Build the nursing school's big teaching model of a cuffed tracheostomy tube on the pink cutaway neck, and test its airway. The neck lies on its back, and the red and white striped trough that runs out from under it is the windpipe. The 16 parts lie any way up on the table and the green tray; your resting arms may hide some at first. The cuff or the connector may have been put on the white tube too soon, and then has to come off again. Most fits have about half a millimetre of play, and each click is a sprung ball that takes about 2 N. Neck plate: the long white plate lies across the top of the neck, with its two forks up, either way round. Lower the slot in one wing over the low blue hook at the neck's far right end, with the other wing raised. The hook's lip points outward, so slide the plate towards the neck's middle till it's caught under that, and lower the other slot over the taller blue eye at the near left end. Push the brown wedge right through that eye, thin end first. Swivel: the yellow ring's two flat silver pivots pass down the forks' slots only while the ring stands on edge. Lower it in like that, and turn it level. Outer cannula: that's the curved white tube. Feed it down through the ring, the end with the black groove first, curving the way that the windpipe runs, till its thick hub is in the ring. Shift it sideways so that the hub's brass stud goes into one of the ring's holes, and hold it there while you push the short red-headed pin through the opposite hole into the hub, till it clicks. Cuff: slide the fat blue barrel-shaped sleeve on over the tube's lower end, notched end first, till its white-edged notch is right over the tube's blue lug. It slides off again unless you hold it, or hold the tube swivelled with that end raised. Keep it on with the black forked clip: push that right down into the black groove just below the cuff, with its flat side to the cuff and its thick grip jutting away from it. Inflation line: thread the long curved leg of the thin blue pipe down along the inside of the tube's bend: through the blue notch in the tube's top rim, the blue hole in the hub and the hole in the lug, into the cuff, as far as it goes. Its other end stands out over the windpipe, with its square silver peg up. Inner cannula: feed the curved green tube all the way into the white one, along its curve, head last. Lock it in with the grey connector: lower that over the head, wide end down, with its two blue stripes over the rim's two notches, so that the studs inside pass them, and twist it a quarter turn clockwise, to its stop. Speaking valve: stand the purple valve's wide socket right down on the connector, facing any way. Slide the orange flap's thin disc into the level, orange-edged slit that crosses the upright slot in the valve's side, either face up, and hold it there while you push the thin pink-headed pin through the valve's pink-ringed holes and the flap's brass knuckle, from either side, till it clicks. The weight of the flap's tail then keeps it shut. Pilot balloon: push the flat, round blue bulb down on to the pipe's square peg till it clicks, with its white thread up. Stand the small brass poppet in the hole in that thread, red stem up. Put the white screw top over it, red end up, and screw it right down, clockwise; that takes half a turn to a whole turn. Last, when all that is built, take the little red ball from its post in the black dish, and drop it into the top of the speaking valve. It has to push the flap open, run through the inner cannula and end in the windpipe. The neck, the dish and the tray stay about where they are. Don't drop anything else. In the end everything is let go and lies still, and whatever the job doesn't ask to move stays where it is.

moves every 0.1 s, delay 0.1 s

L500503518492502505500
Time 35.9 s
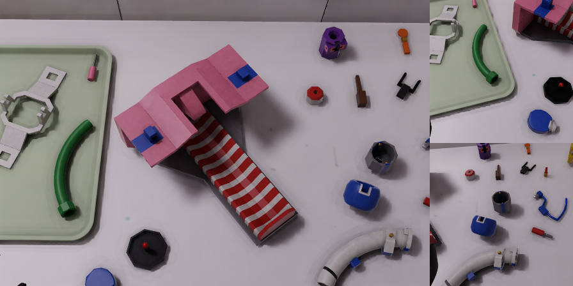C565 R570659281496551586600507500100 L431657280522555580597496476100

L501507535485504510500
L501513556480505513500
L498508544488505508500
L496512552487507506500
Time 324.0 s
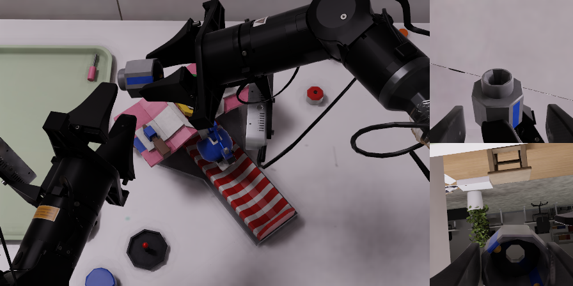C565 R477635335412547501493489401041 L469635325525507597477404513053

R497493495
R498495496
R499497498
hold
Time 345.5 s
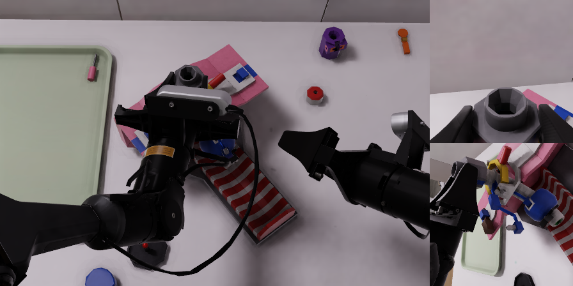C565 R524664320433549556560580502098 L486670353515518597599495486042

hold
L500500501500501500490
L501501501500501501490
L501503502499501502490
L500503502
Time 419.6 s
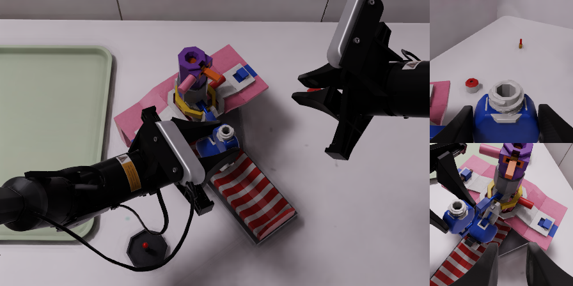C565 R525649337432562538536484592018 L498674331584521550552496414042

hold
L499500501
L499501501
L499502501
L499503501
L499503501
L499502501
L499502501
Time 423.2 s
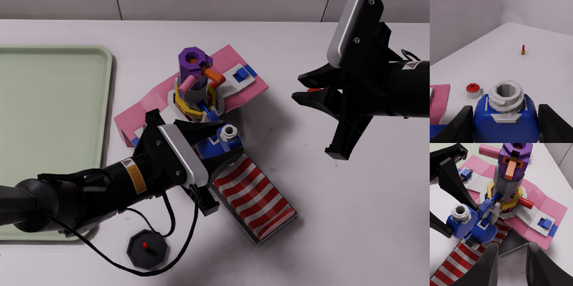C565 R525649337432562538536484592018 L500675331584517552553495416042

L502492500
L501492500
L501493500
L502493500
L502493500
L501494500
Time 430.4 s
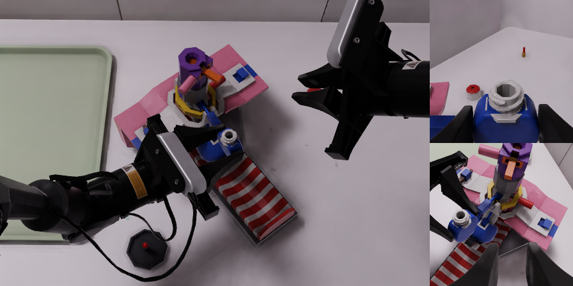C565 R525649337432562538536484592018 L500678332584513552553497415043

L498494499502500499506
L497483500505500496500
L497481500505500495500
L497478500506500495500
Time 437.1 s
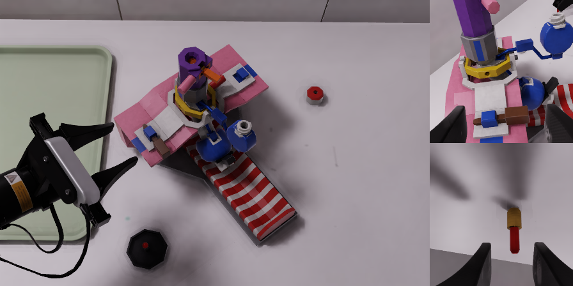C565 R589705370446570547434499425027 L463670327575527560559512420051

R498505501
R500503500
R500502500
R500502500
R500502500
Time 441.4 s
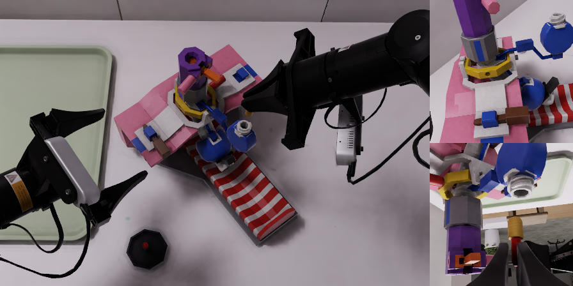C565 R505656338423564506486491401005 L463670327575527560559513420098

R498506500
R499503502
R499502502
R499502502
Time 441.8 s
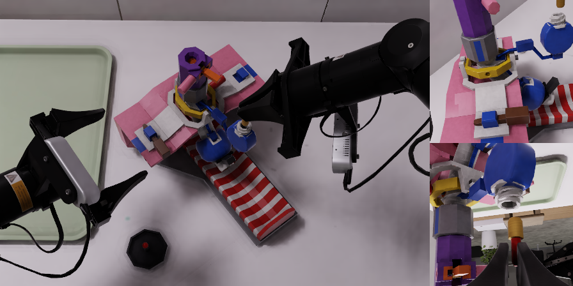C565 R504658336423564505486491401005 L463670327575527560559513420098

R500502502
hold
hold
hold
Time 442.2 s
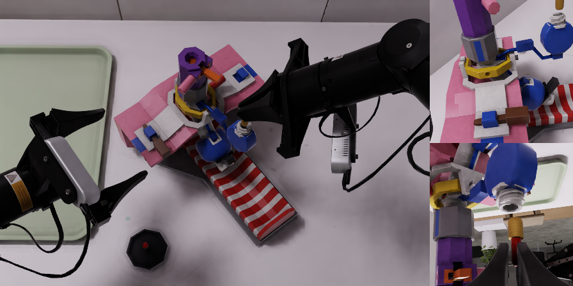C565 R504659337423564505486490401005 L463670327575527560559513420098

hold
R502501502501501500495
R503502503503501501495
R503502502
R502501501
R502499501
R502498500
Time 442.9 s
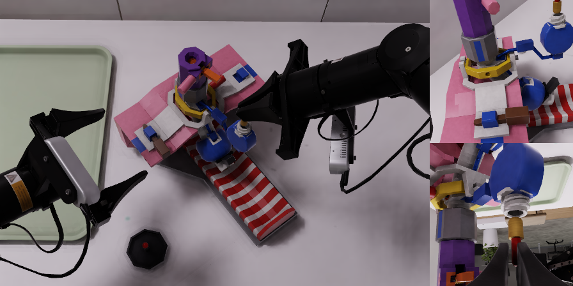C565 R504660337423563506486493401005 L463670327575527560559513420098

R502498500
R502499500
R502498500
hold
hold
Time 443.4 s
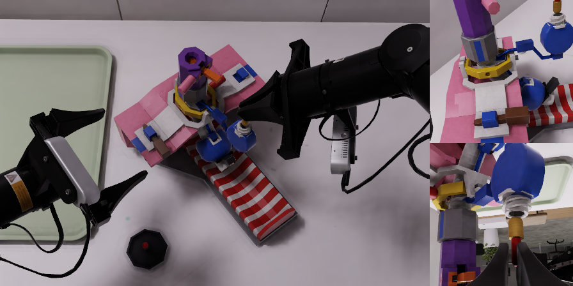C565 R504660337423563507485493401005 L463670327575527560559513420098

hold
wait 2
R499500499499503500495
R498501498498506501495
R498501499498506501495
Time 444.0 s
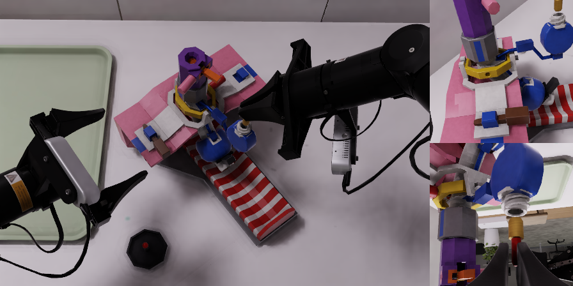C565 R504659337423563507485493401005 L463670327575527560559513420098

R498500501498504501495
R497500501
R497500499
R498500499
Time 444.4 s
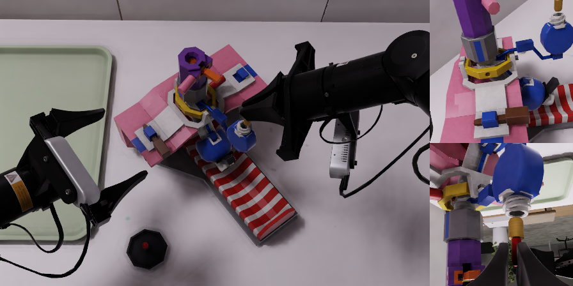C565 R505659337423562510480492402005 L463670327575527560559513420098

R498500499
R498500500
hold
hold
hold
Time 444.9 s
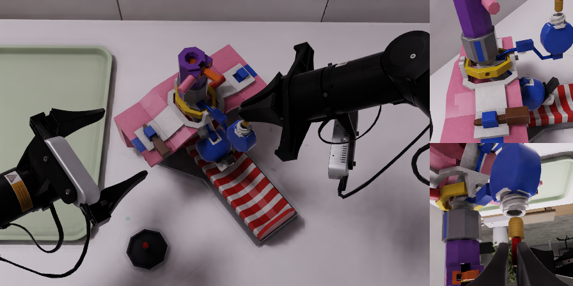C565 R504659337423562510480491402005 L463670327575527560559513420098

hold
R500501501
R500502502
R499503501
R499504501
R499505501
R500506500
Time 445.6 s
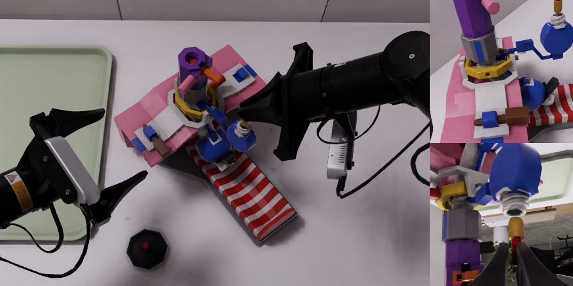C565 R504659337422562510480490403005 L463670327575527560559513420098

R500507500
R500508499
R500509498
R500510498
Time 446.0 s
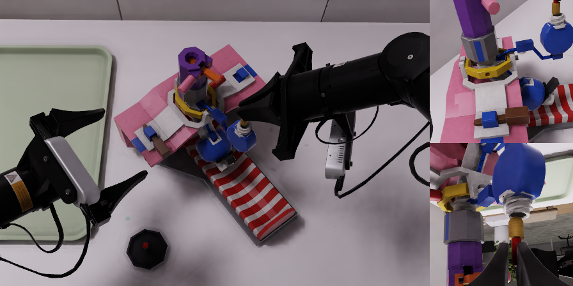C565 R504660338422562511479491403005 L463670327575527560559513420098

R500509498
R500509498
R501509498
R501509498
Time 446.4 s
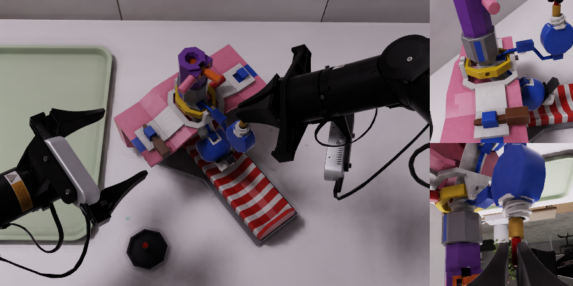C565 R503661337422561511480491403005 L463670327575527560559513420098

R501509499
R501509499
R501509499
R501508499
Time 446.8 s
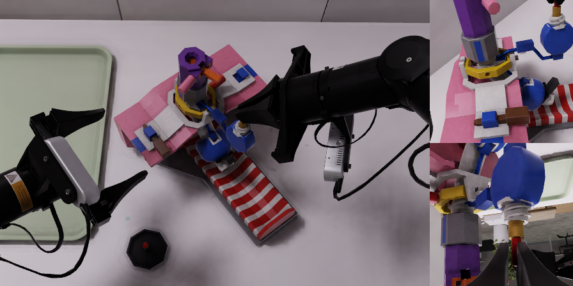C565 R503662337422562510480490403005 L463670327575527560559513420098

R501502499
hold
hold
hold
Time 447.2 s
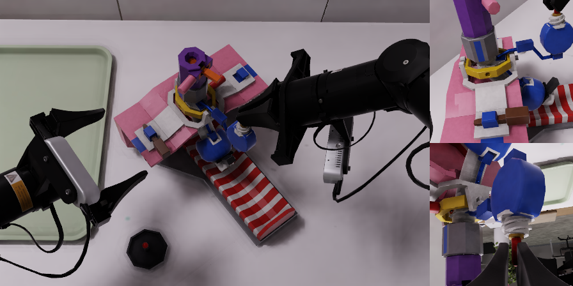C565 R504663337422562510479490403005 L463670327575527560559513420098

R500500500500500500514
R499500500500500500510
R503498500500500500506
R508495500
R512492499
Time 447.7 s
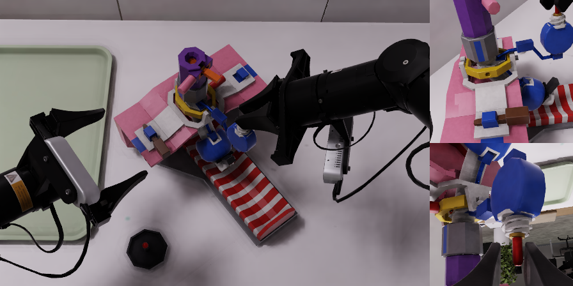C565 R504663337422562510480490403015 L463670327575527560559513420098

R515488498
R511489497
R506492497
R503494498
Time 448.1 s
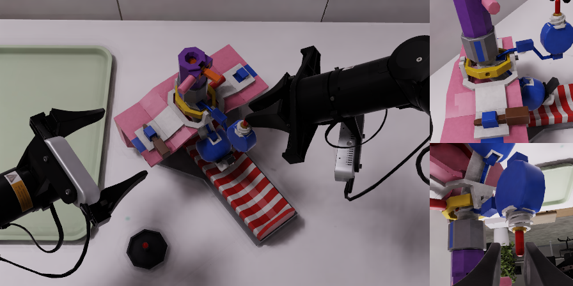C565 R507662337423563510480491402015 L463670327575527560559513420098

R502495498
R502495498
R501496499
R501497500
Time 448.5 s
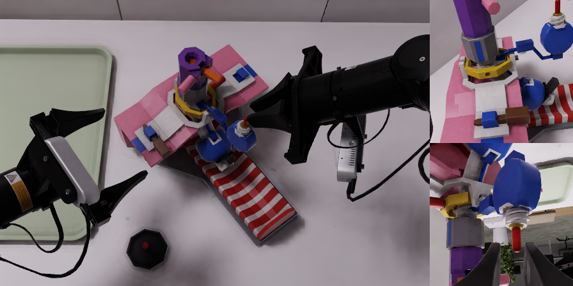C565 R507661337423562510480491402015 L463670327575527560559513420098

R500498500
hold
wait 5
R508502504509494496500
R517504507519488492500
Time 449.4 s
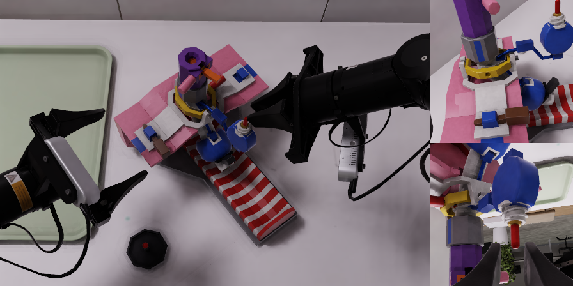C565 R508660337423562510480491402015 L463670327575527560559513420098

R526511513530480487500
R531517518537475484500
R528525525541471481508
R525532530542470479508
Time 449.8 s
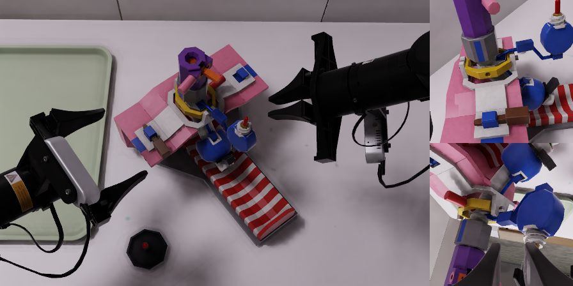C565 R515663339428568514503523403017 L463670327575527560559513420098

R521539535541469477516
R519541536540468476512
R520539534539466476517
R521537531537464475512
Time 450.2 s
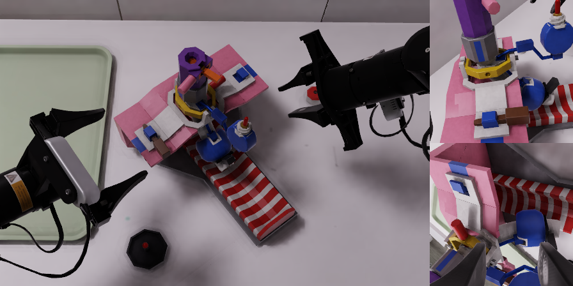C565 R521675347438576521544556430037 L463670327575527560559513420098

R524533529536463475509
R526530528535462474500
R527529528534461473500
R527529529533461472500
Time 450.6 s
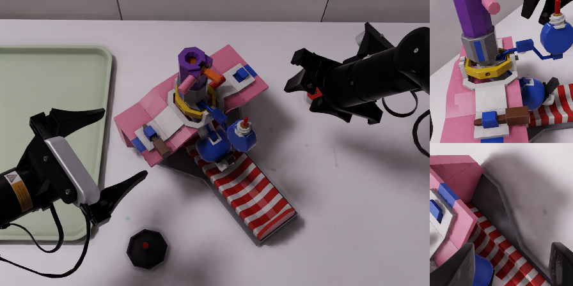C565 R529686355448581527579558479049 L463670327575527560559513420098

R525531529531461472500
R524533529530460471500
R522534526526461473500
R520534524523462474500
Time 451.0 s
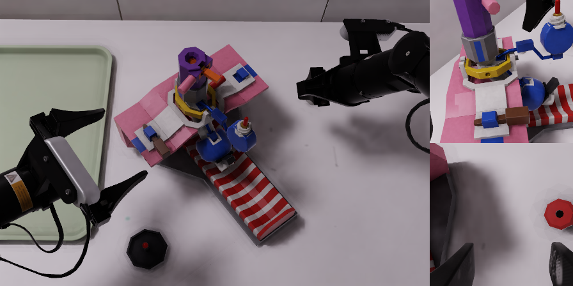C565 R537696362458585533589531534049 L463670327575527560559513420098

R516529519518469478500
R513524515514474482500
R508515510509485489500
R505508507506492494500
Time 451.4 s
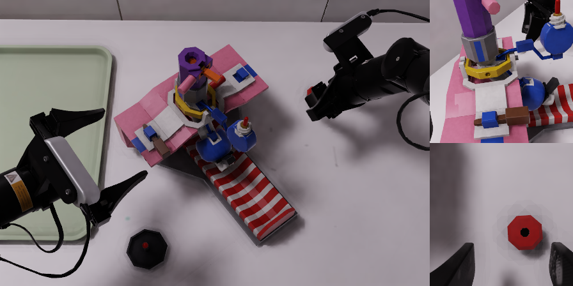C565 R542705367464587534575505566049 L463670327575527560559513420098

R504504506504497497500
R503503505503499498500
R503503504
R503503504
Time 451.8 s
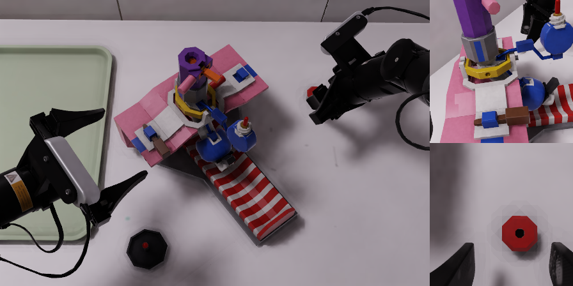C565 R542705368465587535572501569049 L463670327575527560559513420098

R502503503
R501503501
hold
hold
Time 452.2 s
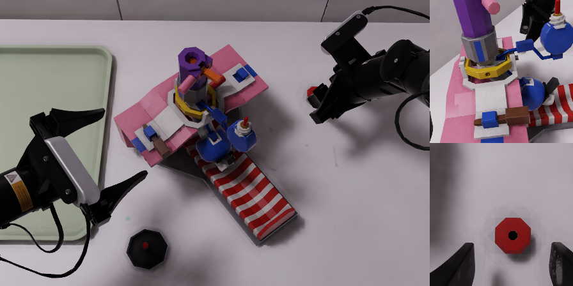C565 R543706369466586537572499569049 L463670327575527560559513420098

hold
hold
R497506500
R494510501
R493512502499500501500
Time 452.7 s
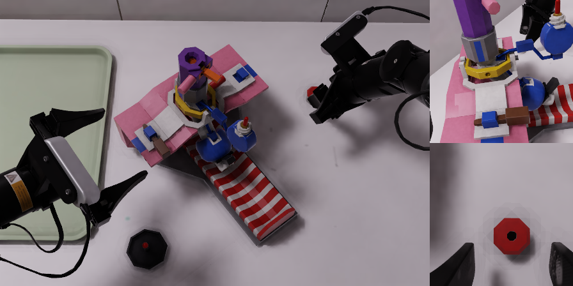C565 R543707370466587537572499569049 L463670327575527560559513420098

R494508502
R493505503
R493503505
R492504506
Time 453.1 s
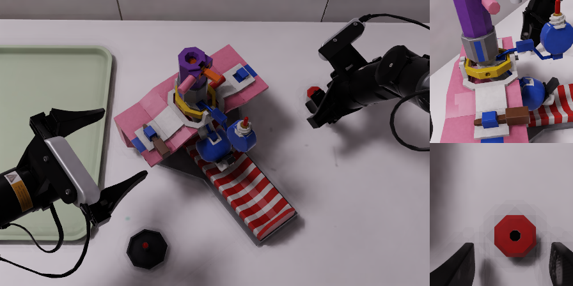C565 R542711369466587535573500569049 L463670327575527560559513420098

R492503506
R493502505
R493502505
R494500504
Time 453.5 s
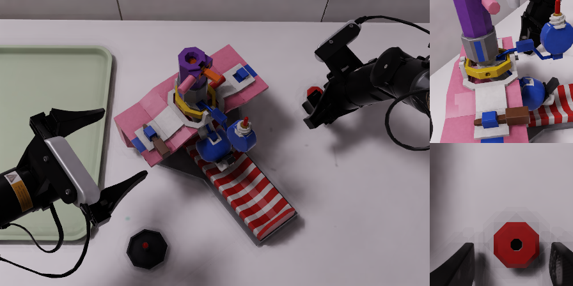C565 R541713370466587535573500569049 L463670327575527560559513420098

R495498504
R495497503
R495496503
R495496503
R495496503
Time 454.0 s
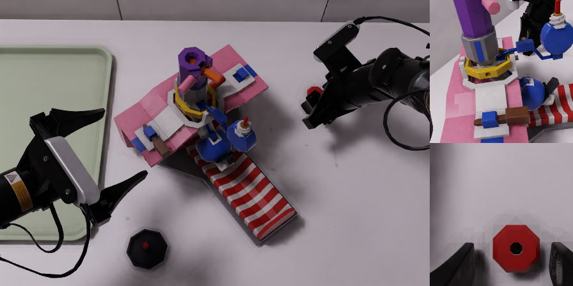C565 R541714371466587536573500569049 L463670327575527560559513420098

R496497502
R498499501
hold
hold
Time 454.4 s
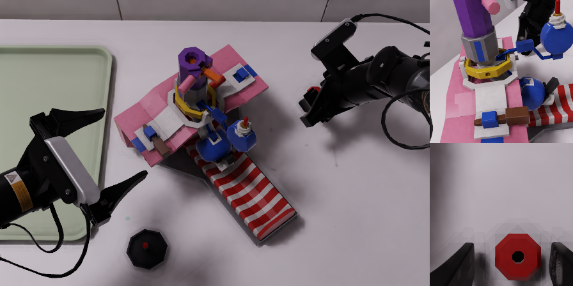C565 R540713371466587536572500569049 L463670327575527560559513420098

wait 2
R500500499499501500468
R500500499499501500468
R500500499499500500482
R500500499500499500491
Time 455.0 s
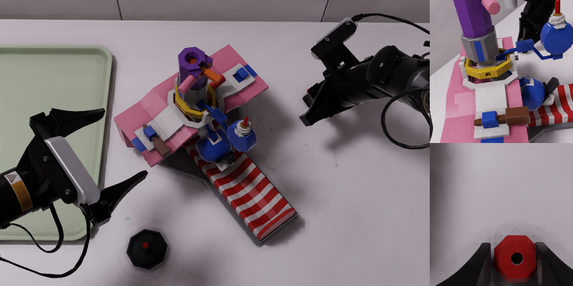C565 R540713372466586537573500568027 L463670327575527560559513420098

R500501499500499500491
R500501499499499500491
hold
hold
hold
